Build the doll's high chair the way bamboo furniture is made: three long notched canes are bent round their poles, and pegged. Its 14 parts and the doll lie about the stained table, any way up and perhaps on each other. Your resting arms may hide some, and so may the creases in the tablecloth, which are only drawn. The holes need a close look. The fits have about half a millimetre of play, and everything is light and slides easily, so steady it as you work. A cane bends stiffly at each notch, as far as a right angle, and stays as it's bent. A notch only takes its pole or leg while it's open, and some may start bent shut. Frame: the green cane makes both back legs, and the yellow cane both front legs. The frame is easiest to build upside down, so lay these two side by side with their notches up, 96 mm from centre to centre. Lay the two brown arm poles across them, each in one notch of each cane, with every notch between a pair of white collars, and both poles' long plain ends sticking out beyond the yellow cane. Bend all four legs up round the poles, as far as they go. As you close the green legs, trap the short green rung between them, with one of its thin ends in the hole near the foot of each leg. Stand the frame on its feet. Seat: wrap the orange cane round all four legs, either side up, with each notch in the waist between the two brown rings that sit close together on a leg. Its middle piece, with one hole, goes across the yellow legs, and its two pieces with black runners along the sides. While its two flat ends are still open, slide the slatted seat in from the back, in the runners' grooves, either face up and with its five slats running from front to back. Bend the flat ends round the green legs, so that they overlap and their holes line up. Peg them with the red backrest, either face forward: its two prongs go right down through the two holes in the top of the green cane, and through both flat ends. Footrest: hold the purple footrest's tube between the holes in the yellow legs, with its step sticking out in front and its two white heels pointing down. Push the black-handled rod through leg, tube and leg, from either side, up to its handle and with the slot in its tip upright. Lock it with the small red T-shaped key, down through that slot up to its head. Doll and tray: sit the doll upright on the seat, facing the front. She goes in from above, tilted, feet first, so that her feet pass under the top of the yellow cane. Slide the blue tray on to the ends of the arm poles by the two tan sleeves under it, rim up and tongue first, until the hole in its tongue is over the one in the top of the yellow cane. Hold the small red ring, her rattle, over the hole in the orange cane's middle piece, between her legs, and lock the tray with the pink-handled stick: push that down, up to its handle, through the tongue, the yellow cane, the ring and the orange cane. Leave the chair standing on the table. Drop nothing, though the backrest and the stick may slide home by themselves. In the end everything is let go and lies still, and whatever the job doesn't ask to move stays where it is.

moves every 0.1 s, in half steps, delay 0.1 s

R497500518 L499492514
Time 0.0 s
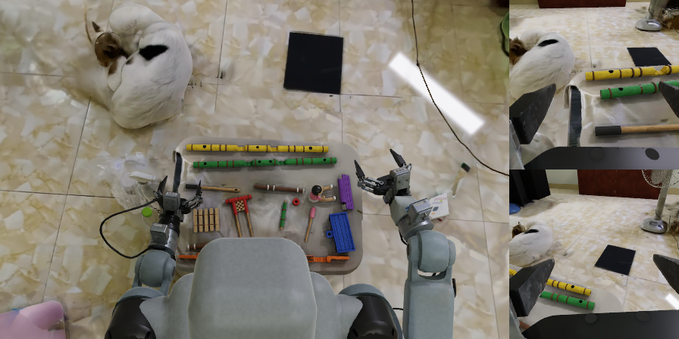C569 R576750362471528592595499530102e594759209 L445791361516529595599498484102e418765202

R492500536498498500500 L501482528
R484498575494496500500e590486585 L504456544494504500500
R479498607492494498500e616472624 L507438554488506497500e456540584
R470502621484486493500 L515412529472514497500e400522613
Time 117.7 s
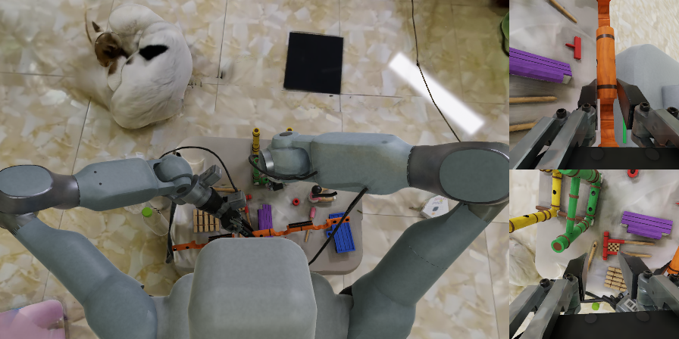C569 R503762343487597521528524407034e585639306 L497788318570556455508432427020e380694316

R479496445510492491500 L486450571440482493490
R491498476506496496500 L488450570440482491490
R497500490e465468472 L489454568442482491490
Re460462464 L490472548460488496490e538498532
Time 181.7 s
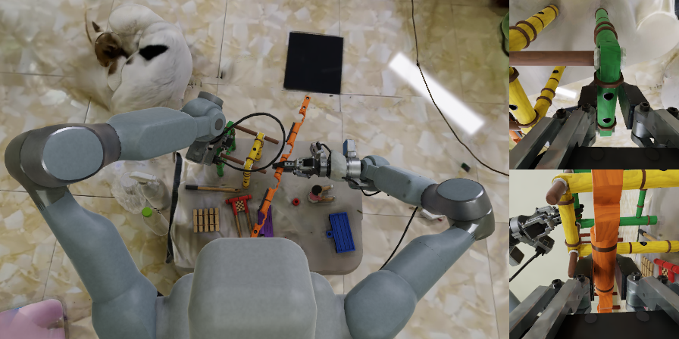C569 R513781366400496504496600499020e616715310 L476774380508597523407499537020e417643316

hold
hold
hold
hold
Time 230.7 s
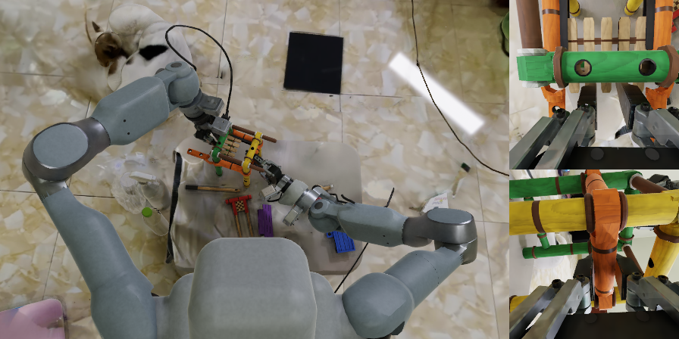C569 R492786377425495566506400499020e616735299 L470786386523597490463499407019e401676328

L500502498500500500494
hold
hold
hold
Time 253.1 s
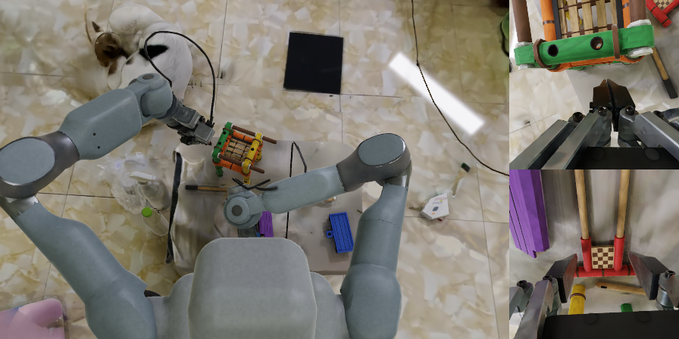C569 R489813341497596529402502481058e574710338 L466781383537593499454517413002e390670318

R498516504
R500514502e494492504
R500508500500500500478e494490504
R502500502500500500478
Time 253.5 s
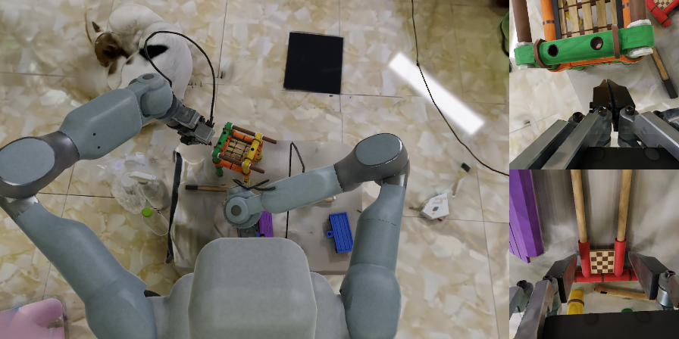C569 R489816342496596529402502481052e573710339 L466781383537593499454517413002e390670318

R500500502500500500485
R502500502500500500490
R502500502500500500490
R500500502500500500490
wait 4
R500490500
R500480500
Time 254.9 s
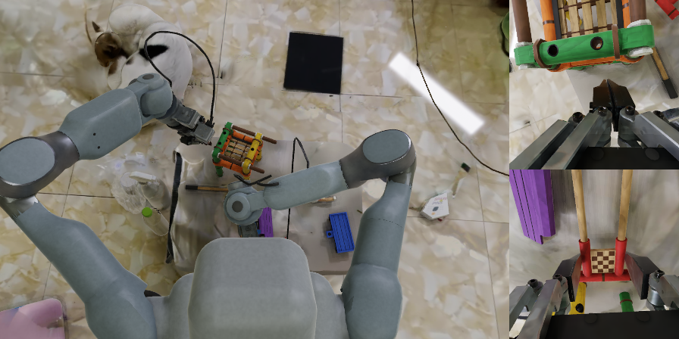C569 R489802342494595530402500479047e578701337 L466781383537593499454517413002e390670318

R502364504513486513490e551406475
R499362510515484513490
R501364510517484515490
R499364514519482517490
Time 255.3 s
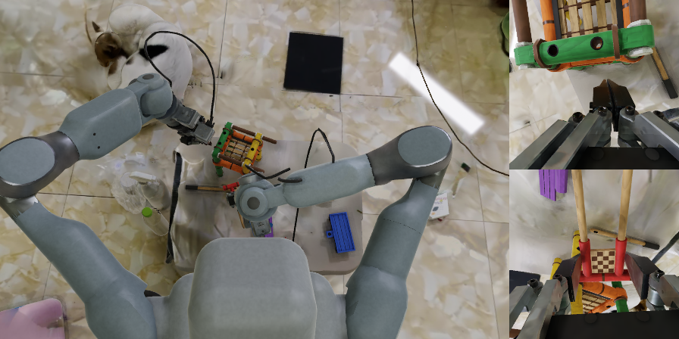C569 R489775344482591538405494469047e590686331 L466781383537593499454517413002e390670318

R505366518519478519490
R507368524523478521490
R514376539529472527490 L496488500508508500500
R518384549534464532490 L492476500514516501500
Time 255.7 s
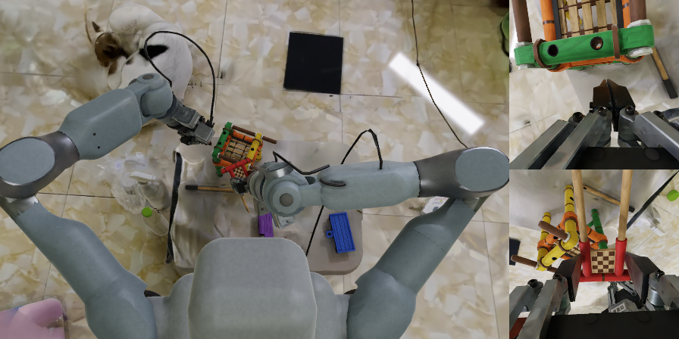C569 R490748350459579546415486449047e609683314 L465780383537593500453519414002e389669316

R531426558534466534490 L500446492524532499505
R531464558534462536490e595600369 L507426486534546502505
R534514550530462536490e566592385 L529412479540550502508
R533538554532462536490 L548412470542552502508e468482450
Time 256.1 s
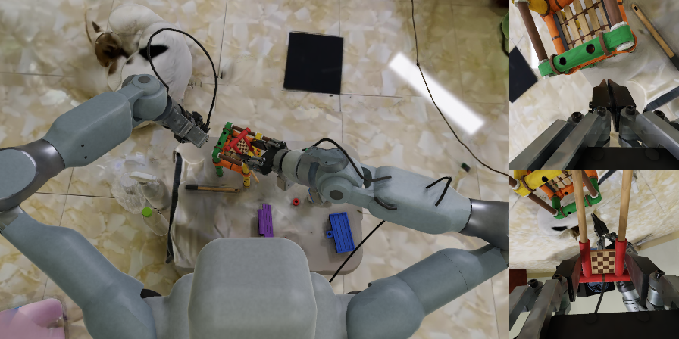C569 R493735363428550548438485423047e628695292 L466767383536592511430535437005e384665309

R530558544532460536490e519554451 L562412461542556502512e472490459
R530568536530462534490 L572412460540556502509
R525560523517476521490 L578412458540554502512
R513538515509486512490 L576414458542554502509
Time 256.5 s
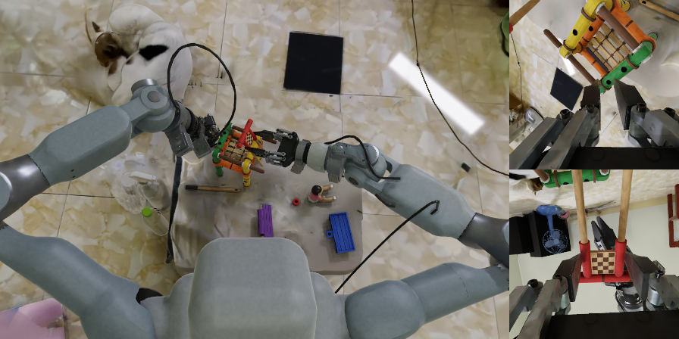C569 R497744369408521534464493407047e631705285 L479749376541588524413545482019e380661302

R504514504506494508490 L564424461536548502506
R504512504 L554434467532542502500e487506487
R500504500 L537450478524532501500e488512493
L529466479514522501500
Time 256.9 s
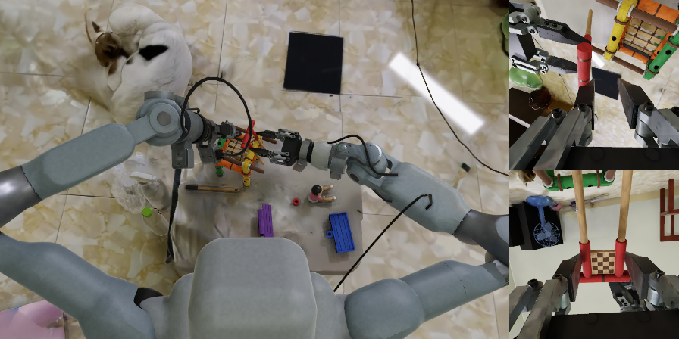C569 R497745370407517532466494406046e630707286 L490735370548582531412544519025e378660298

L515484489508510500500
L506494494
hold
hold
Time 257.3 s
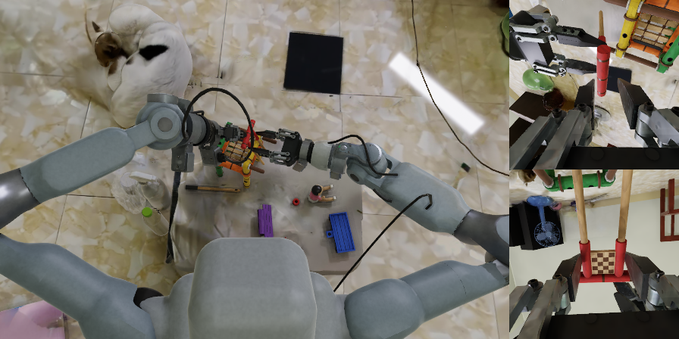C569 R497746370407517532466494406046e630707286 L491733369549581532413543524025e378661298

hold
L510508504
L514516509
L514522509498502502500
L512518509
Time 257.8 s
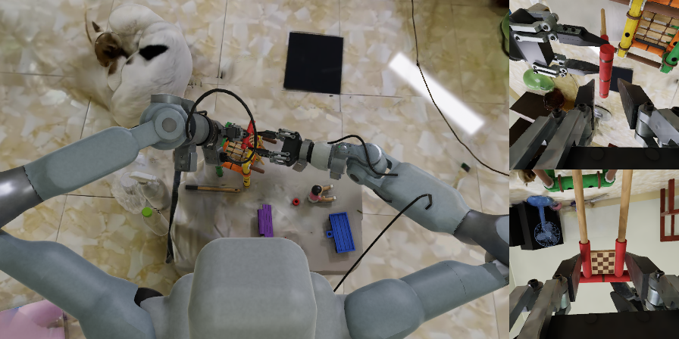C569 R497746370407517532466494406046e630707286 L494735371549581531413543525025e379660300

L506510506
L504508504
L506512504
L508516504
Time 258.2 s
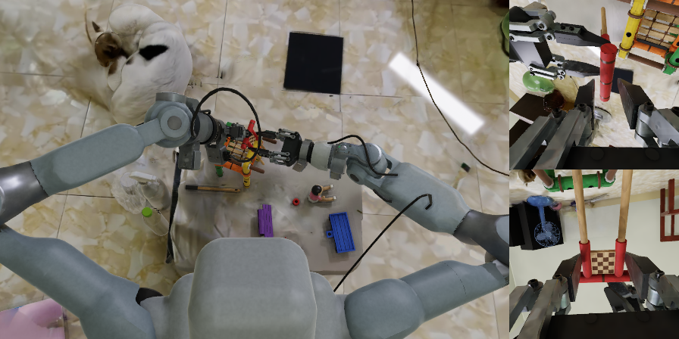C569 R497746370407517532466494406046e630707286 L495737372549581531413543525025e381660302

L508516504
L506512504
L502508502500500502482
L500504502500500502482
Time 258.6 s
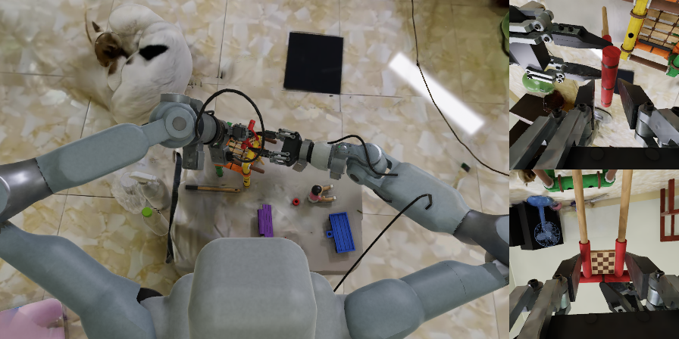C569 R497746370407517532466494406046e630707286 L496739372549582531413542525018e382661303

L498504502500500500488
L500502500498500500493
L500502498498500500494
L500502500500500500494
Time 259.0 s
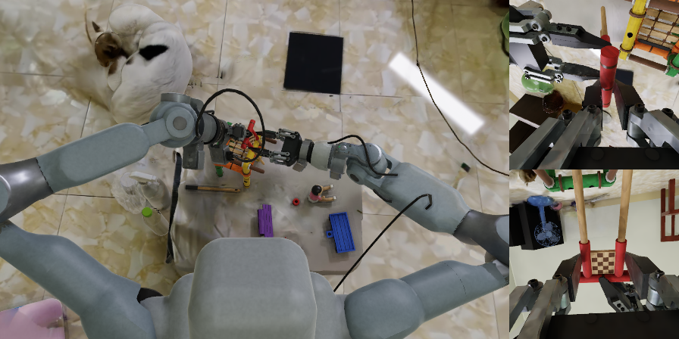C569 R497746370407517532466494406046e630707286 L496739373549582531413542525014e382660304

hold
hold
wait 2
R500500498500500500514
R500500498500500500511
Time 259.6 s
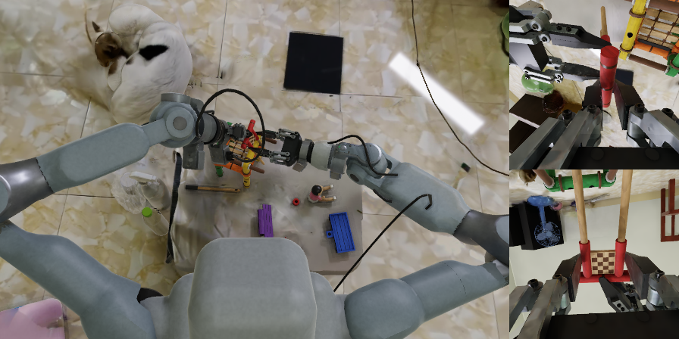C569 R497746370407517532466494406048e630707286 L496739373549582531413542525014e382660304

R500500498500500500508
hold
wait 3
R510500499
R518498495
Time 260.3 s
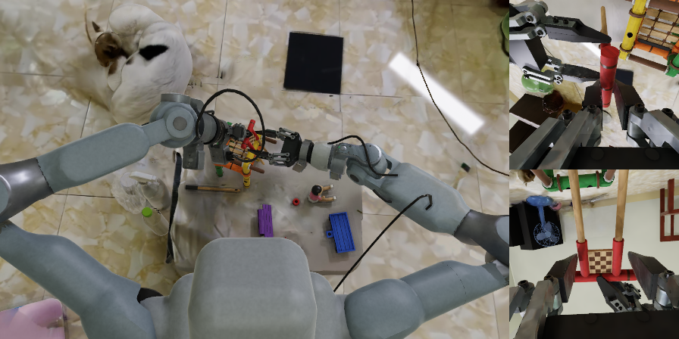C569 R498746370407517532466494406056e631706285 L496740373549582531413542525014e382661304

R537494490
R551490485
R545488490 L496490502504500506490
R528490493 L492480504507502512490
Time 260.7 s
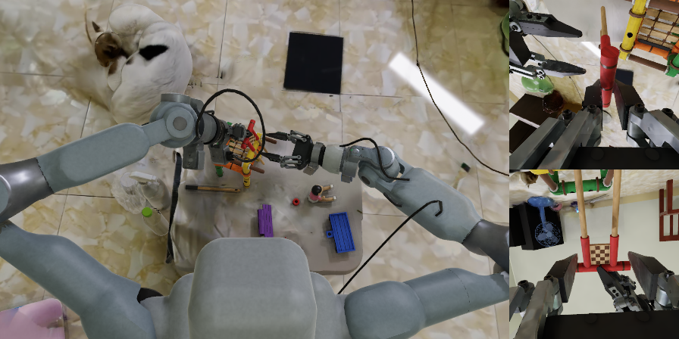C569 R507745367407517532466494406056e633705279 L495740373547582532412540525014e383659304

R510492495 L467474522515506527490
R502494500 L440478543522508537490
R498494500 L423488558524508537490
R500496502 L419502556520506533490
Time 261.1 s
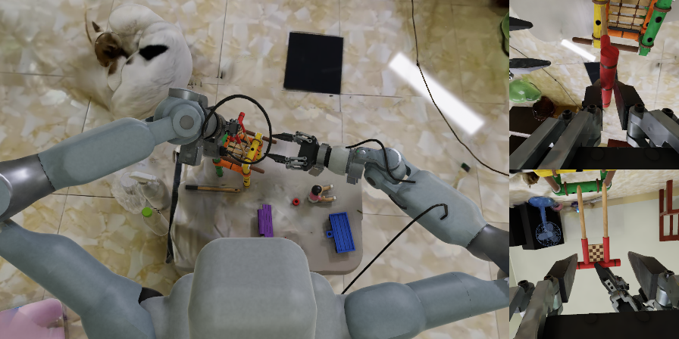C569 R508744366407517532466494406056e634704276 L485737379529587541407515535014e386655303

R500496502 L440502541513504523490
R500496502 L465498524509502514490
R500496502 L485494513506500506490
R500496502 L496496504
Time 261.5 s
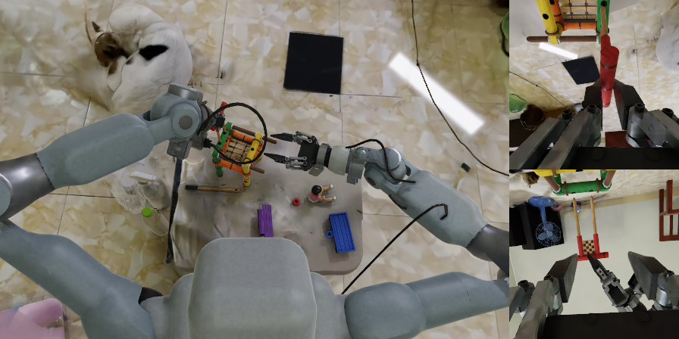C569 R508744366407517532466494406056e634704276 L476737385519586546407501537014e386654302

hold
L500496502
L500496502
L500496502
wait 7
Le510484495
L502500500e512480493
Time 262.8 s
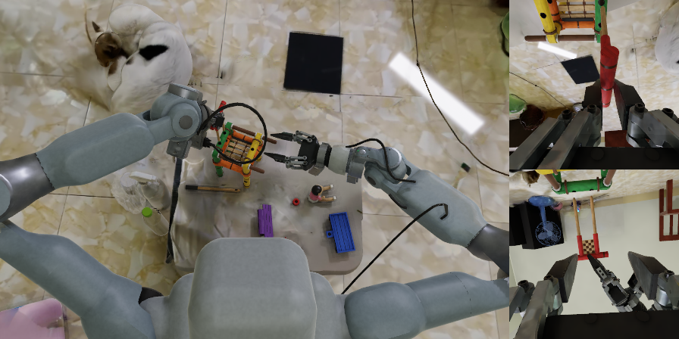C569 R508744367407517532466494406056e634704276 L476737385520586546407501537014e386653302

hold
hold
hold
L500500498500502502490
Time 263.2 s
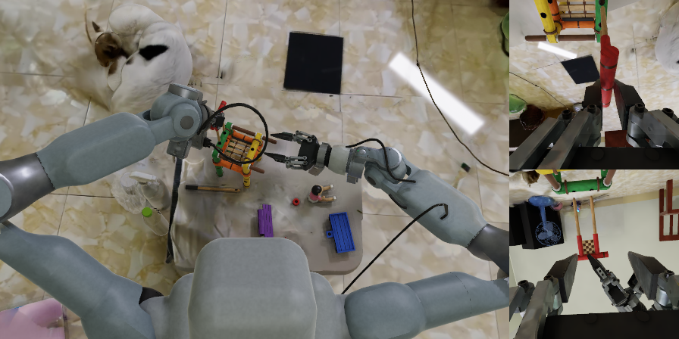C569 R508744367407517532466494406056e634704276 L476737385519586547407501537014e388650301

Le512480493
Le512478491
L498500502
hold
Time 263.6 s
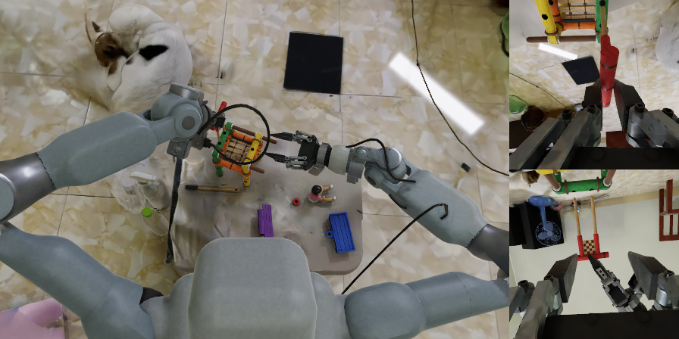C569 R508744367407517532466494406056e634704276 L476737385519586546407500538014e389648300

hold
hold
Le510482493
Le512478491
hold
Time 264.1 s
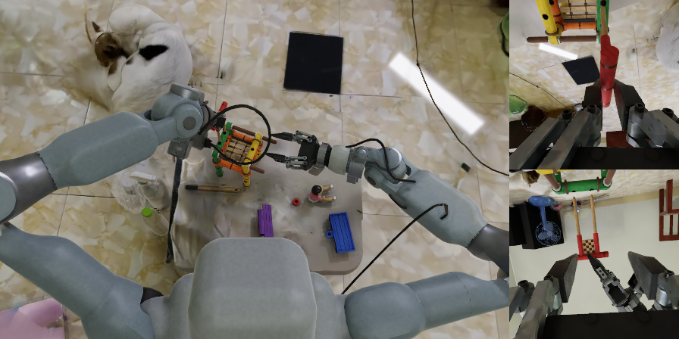C569 R508744367407517532466494406056e634704276 L477737385519586546408500538014e390647300

hold
hold
hold
Le506490494
Le506490494
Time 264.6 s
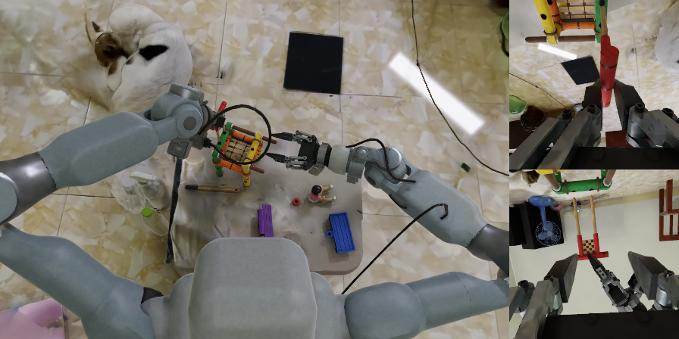C569 R508744367407517532466494406056e634704276 L477737385519586546407500538014e391645299

hold
hold
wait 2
L500506498
L500512498
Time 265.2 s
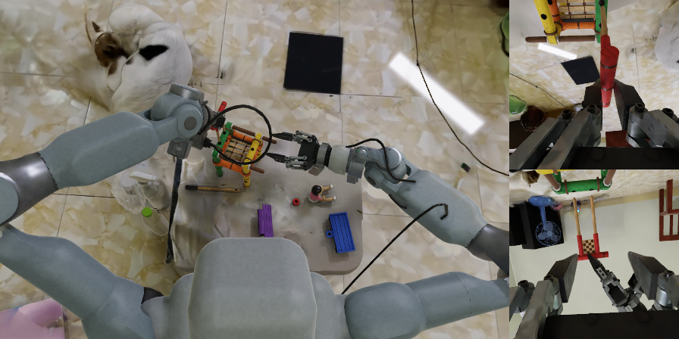C569 R508744367407517532466494406056e634704276 L477737385519586547407500538014e392644299

L500514498
L500516498
L500516498
L498516498e510490499
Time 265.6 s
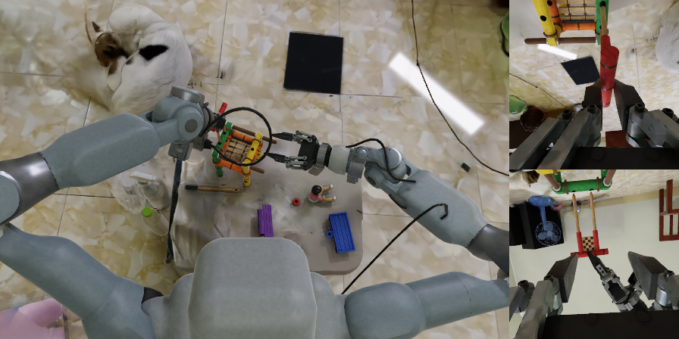C569 R508744367407517532466494406056e634704276 L477739385519586547407500538014e392644299

L498516498e512488499
L496514500
L500512500
L500514500
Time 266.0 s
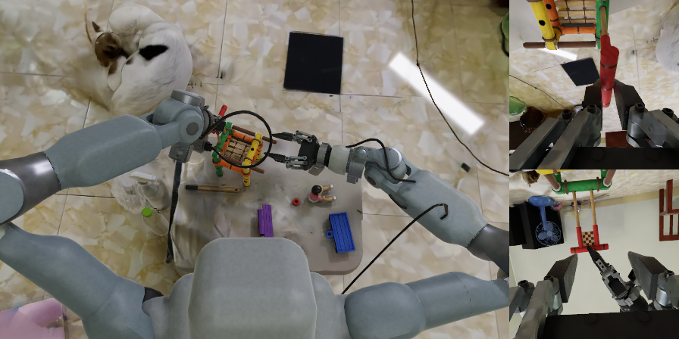C569 R508744367407517532466494406056e634704276 L477742385519586547407500538014e393644300

L500516500
L500516498
L500516498e508494502
L500516500e510492503
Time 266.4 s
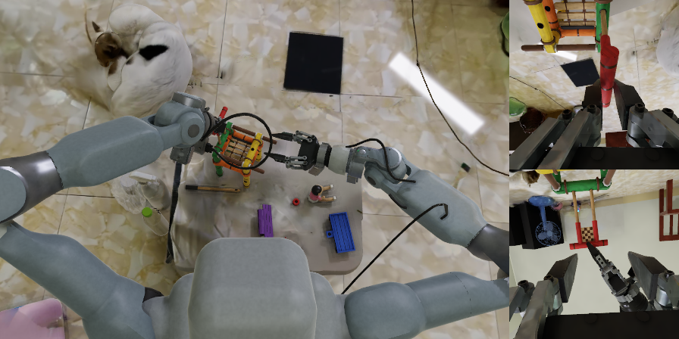C569 R508744367407517532466494406056e634704276 L477745385519586546407501538014e394644301

L496512500
L498512500
L500516498
L500516498
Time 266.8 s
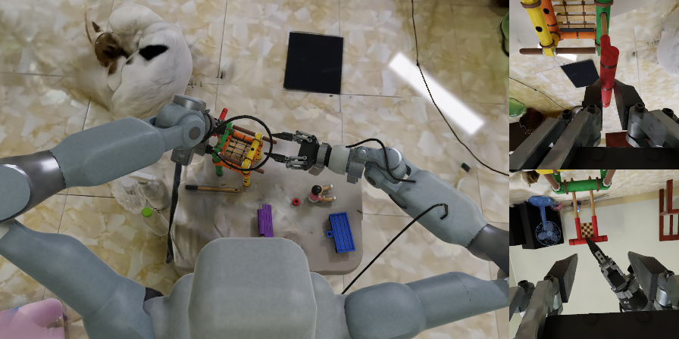C569 R508744367407517532466494406056e634704276 L477747385519586547407500538014e395644301

L500516498
L500516500
L500516498
L500516498
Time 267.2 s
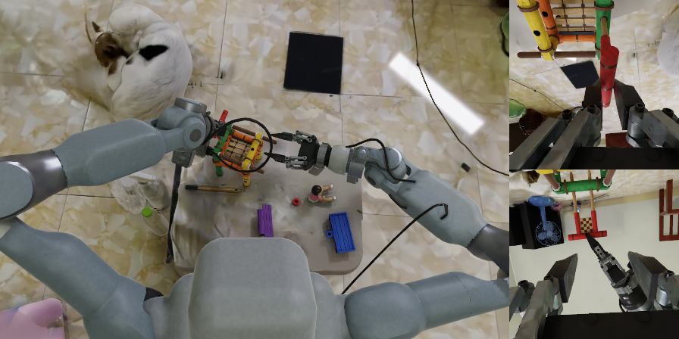C569 R508744367407517532466494406056e634704276 L477749385519586547407500538014e395644302

L500516498
L498514498
L500516498
L500518500e506500506
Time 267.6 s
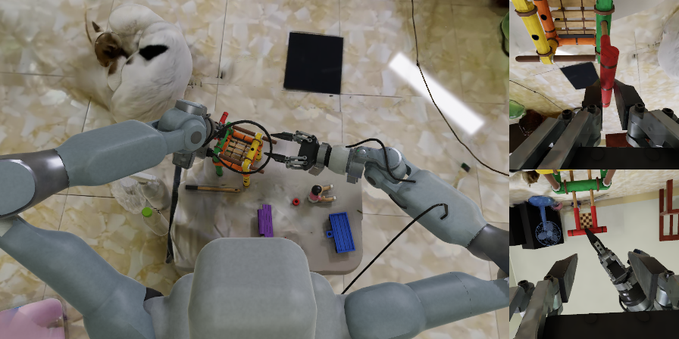C569 R508744367407517532466494406056e634704276 L477752385519586547407500538014e395645303

L500516498
L498514500
L498516498
L500516498
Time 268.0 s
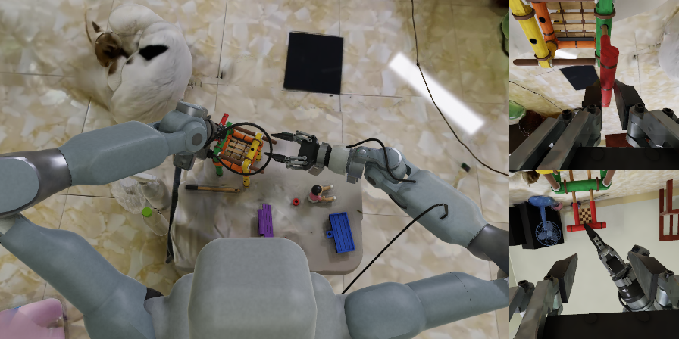C569 R508744367407517532466494406056e634704276 L477754385519586547407500538014e396645305

L500516498
L500516498
L500514498
L500516498
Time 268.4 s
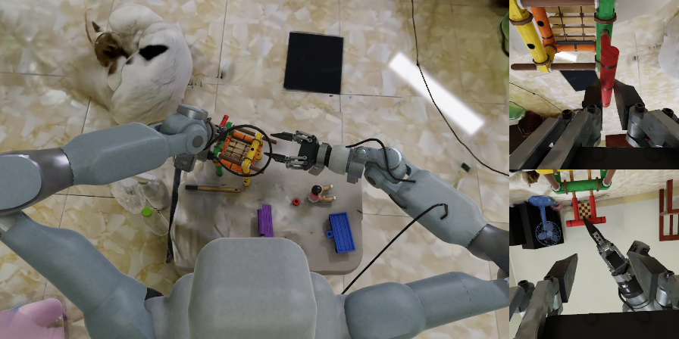C569 R508744367407517532466494406056e634704276 L477757385519586547407500538014e396646306

L500518498
L500516498
L500510498
L500506498
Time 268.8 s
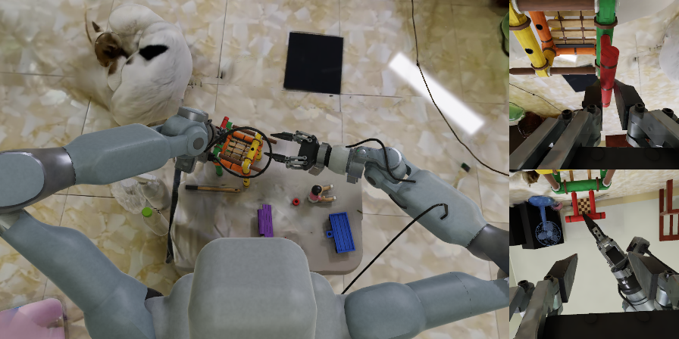C569 R508744367407517532466494406056e634704276 L477759385519586547407500538014e396647307

L500504498
L498504498
hold
hold
L500502498500502500514
L500502498500502500507
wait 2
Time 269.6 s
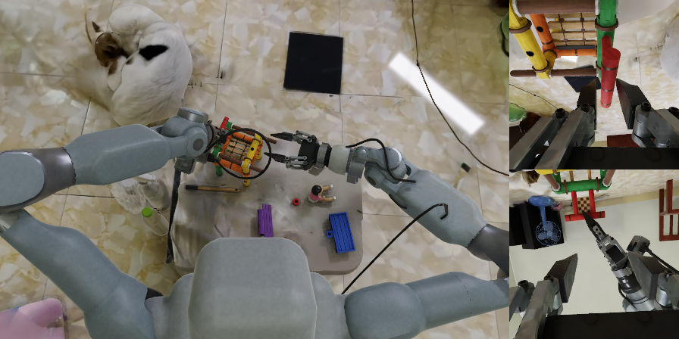C569 R508744367407517532466494406056e634704276 L477759385519586547408500539021e396647307

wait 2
L498492496
L496484492
L493462484500498500500
L489446475
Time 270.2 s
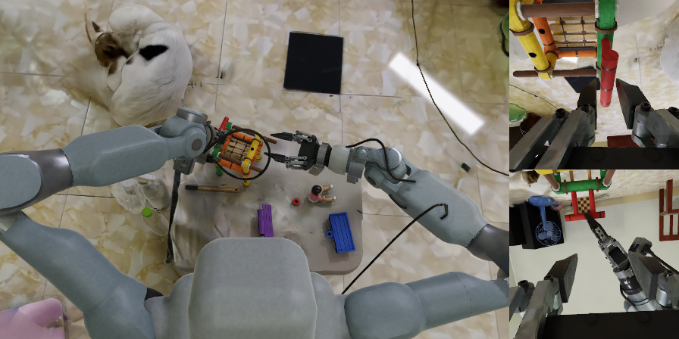C569 R508744367407517532466494406056e634704276 L475757382519587545407500538021e395646304

L505464444482488495500
L520492413464476490500
L534534416470480492500e517500519
L542568426478486495500e522520545
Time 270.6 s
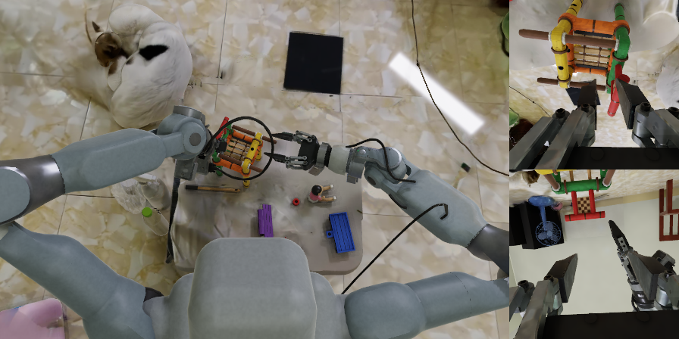C569 R508744367407517532466494406056e634704276 L478755368519593532404511524021e396644303

L548596418476488495500
L548596424478488497500
L548598426480490497505
L548600428480490497505e536558572
